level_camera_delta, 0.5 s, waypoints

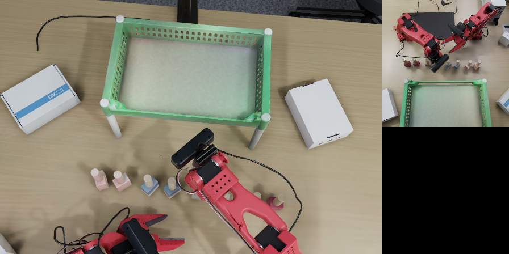R 37 769 169, 2 100 -1, 66 -2 -75, 42. L -31 779 104, 66 59 46, -63 12 76, 53. Camera 831, 2 93 36, 100 -2 0

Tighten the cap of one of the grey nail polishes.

R496508505500500500458 L500500500500500500501
